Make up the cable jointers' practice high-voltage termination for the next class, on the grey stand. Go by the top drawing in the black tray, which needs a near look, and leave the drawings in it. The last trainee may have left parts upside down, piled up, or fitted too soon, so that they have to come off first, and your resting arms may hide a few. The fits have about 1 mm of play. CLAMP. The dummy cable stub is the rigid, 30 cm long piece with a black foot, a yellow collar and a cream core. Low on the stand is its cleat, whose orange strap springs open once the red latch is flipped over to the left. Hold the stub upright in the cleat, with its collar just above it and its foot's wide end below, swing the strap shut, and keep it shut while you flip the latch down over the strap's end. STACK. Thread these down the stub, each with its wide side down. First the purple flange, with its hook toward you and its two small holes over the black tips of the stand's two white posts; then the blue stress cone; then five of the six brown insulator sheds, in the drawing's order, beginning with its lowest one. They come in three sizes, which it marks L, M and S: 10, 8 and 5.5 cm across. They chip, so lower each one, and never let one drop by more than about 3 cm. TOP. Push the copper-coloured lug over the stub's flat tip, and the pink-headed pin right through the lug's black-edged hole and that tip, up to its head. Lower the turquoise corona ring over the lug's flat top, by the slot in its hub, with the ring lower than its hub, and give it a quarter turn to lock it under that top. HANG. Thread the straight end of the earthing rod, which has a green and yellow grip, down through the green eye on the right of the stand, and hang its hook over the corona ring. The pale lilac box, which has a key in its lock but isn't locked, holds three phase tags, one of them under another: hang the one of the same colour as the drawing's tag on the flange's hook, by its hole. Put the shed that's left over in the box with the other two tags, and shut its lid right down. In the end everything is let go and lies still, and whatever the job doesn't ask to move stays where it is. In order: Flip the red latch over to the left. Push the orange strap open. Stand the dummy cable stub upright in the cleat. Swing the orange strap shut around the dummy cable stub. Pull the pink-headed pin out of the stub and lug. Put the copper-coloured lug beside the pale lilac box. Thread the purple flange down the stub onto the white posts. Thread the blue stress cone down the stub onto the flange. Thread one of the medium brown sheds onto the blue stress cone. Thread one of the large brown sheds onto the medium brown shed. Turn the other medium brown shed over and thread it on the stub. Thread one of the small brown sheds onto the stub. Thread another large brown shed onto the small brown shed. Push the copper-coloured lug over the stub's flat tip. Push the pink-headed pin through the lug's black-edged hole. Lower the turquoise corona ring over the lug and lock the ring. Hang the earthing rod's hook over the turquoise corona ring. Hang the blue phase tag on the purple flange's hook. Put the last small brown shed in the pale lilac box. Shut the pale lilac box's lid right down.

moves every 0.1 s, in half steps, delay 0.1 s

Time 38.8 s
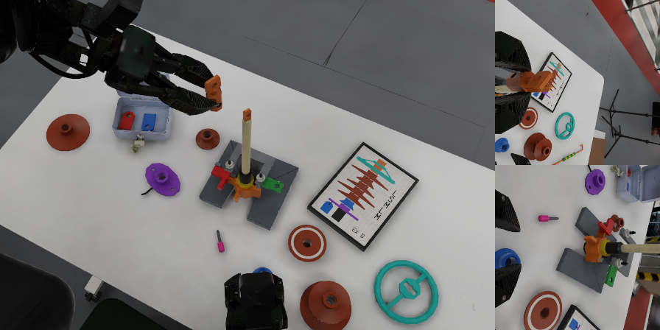C563 R506725310496566575600500506043e550647195 L488664366583556496494502400024e360636340

R526500465504508501507 L406598503499470503490
R504508482 L403600502499470503490
R497504497 L403602502499470503490
L403604500499470503490e429472442
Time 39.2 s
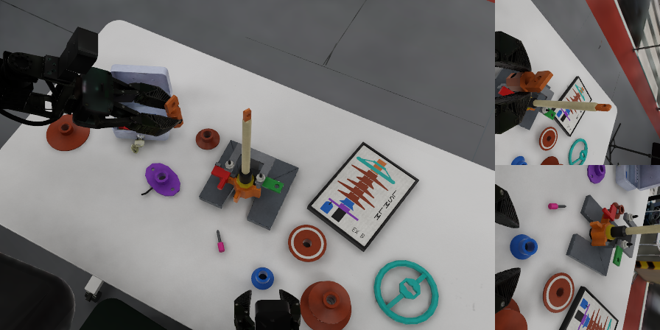C563 R511725304499564577600500501052e551640190 L470681369581555517518503402024e340635328

L404608498497470503490e444468450
L404606498497470503490
L402606498497470503490
L401610495495470504490
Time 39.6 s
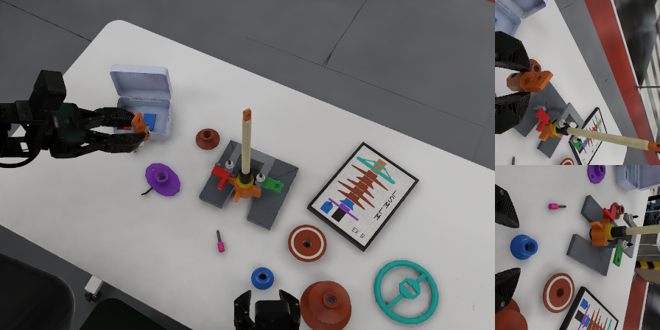C563 R511725304499564577600500501052e551640190 L451699373576554536541504409024e329629319

L399610497495470504490
L400606499497470503490
L403604500497470503490
L408602498497470503490
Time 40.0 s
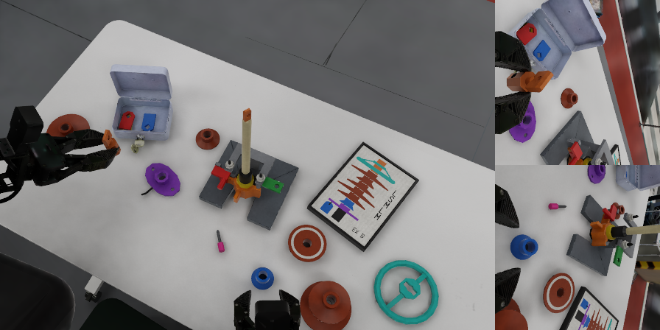C563 R511725304499564577600500501052e551640190 L432718375565554553561504421024e326629316

L442586493497482503490
L473572490496494501490
L492546494
L495534493
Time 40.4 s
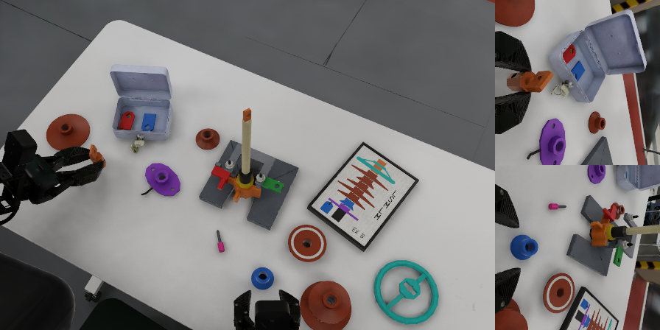C563 R511725304499564577600500501052e551640190 L422733375559555559569504428024e327636313

L500516494
L498508494
L501504496
L500504494
